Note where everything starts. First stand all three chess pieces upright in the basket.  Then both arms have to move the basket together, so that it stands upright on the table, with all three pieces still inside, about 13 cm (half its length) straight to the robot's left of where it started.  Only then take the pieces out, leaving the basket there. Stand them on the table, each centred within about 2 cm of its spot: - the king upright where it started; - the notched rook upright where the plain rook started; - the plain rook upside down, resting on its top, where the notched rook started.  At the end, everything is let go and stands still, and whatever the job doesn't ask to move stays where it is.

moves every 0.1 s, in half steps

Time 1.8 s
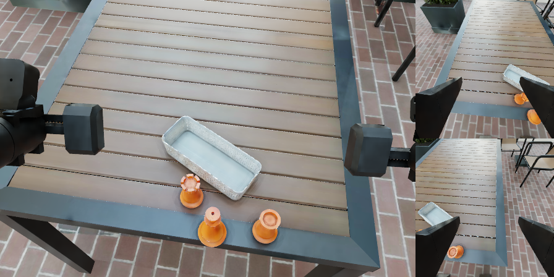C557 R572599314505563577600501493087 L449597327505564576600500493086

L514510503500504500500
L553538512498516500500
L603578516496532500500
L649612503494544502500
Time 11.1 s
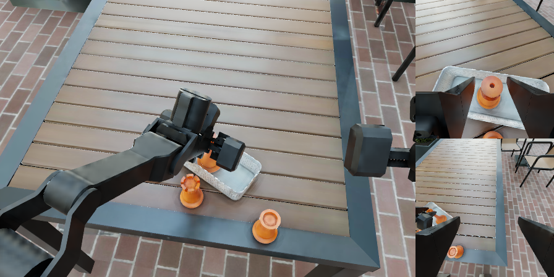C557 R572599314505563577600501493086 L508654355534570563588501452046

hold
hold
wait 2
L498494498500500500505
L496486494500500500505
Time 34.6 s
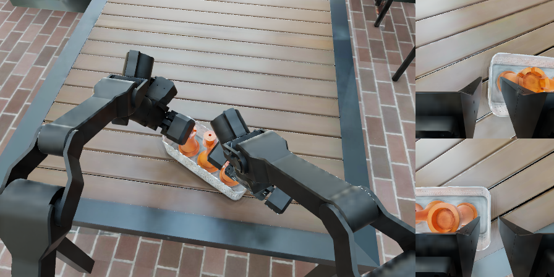C557 R529668331514593534578511438027 L484667371535587536581491443029

R502518504 L506520504
R500518504 L504516504
R500518504 L502516502
R502514502 L502512502
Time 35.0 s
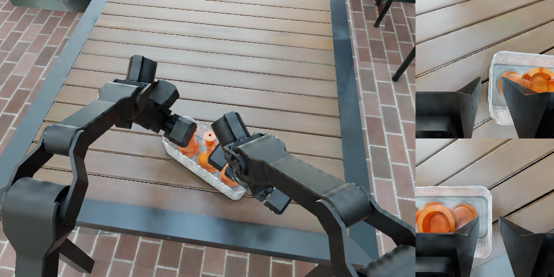C557 R529671332514593534578511438028 L484670371535587536581491443029

R502512502 L502512502
R500512502 L502510502
R500510502 L502508502
R500504500500500500473 L500506500500500500471
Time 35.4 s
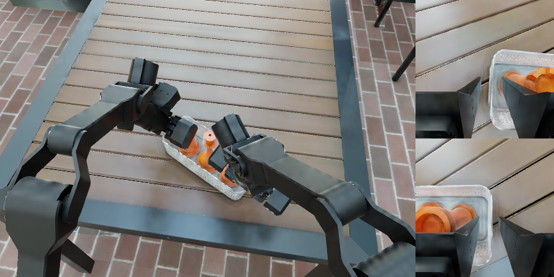C557 R529673332514593534578511438021 L485672372535587536581491443022

R500500500500500500473 L500504500500500500471
R500500500500500500487 L500502500500500500485
hold
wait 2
R500494500 L502494500
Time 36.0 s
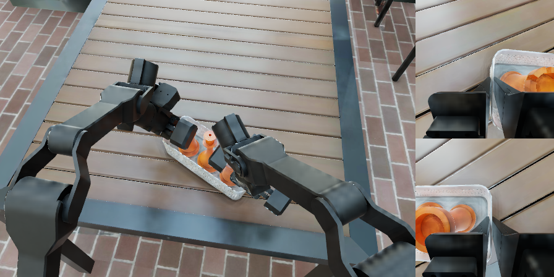C557 R529673332514593534578511438001 L485672372535587536581491443002

R500490500 L500490500
R500486500 L500488500
R500486502 L500484500
R500484502 L500484500
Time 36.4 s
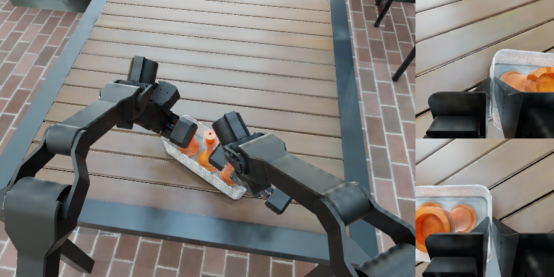C557 R529671332514593534578510438001 L485671371534587535581491443002

R500484502 L500484502
R498484500 L500484502
R500484502 L500484502
R500490500 L500488500
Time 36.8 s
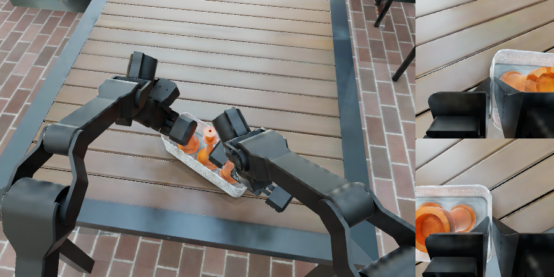C557 R529668332514593534578510438001 L485668371534587535581491443002

R498494500 L500494500
hold
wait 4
R490500503 L488498503
R476500504 L478498504
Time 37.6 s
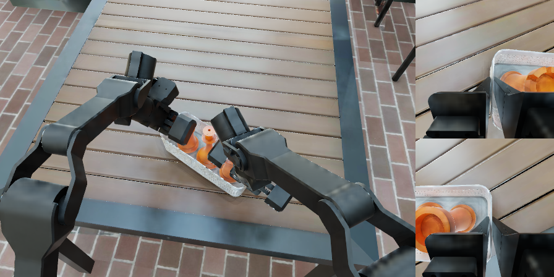C557 R528668333514593534578510438001 L483668372534587536582491443002

R470498504 L472498506
R468498502500502502500 L472498504
R470500502 L474498504
R470500502 L472500504
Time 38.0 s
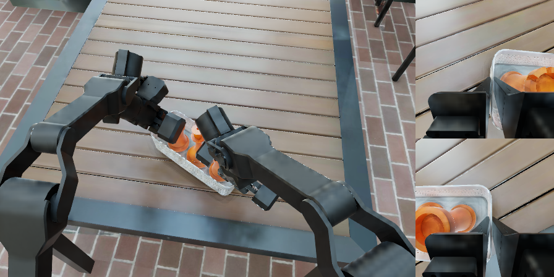C557 R522668333514593534578511438001 L477668372534587536581491443002

R470500504 L472498506
R478500504 L478498504500502500499
R476500504 L480500503
R474500502 L476500504
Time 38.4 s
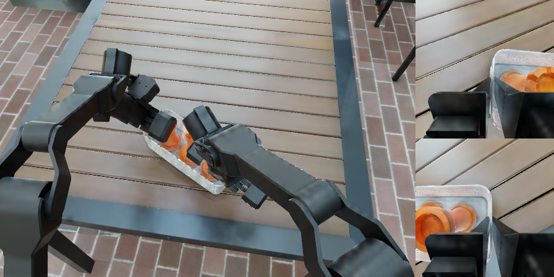C557 R517668334514593534577511438001 L472667373535587536581491442002

R470498502500502500500 L472500506
R470500502 L472498506500502500499
R470500504 L472498506
R470500504 L472500504
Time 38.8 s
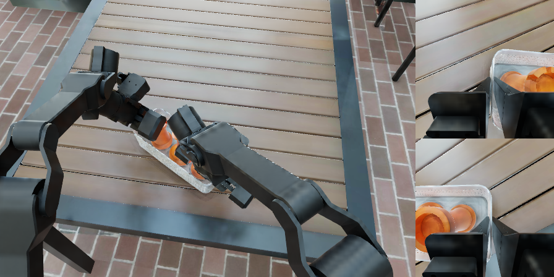C557 R511667335515593534577511437001 L467667374535587535581491441002

R470498502 L472498506
R472500502500502500500 L472498506
R480500501 L482500503
R480500501 L482500503500502500499
